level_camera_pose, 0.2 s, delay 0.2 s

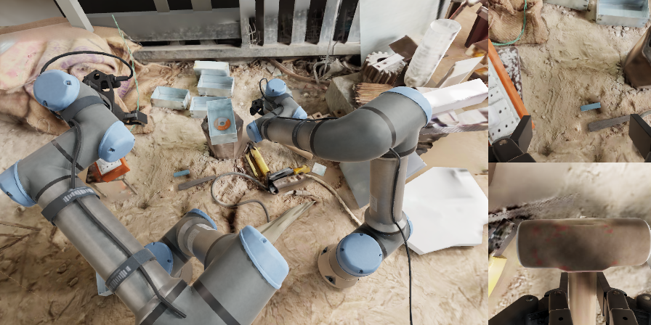R 93 963 739, -3 100 6, 56 -3 83, 28. L -370 596 503, -3 89 46, 100 0 7, 88. Camera 1004, -2 85 52, 100 3 0
R523741435497600506556497583028 L407649376497589546600500507088

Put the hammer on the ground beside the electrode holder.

R523743435498600506556496583056
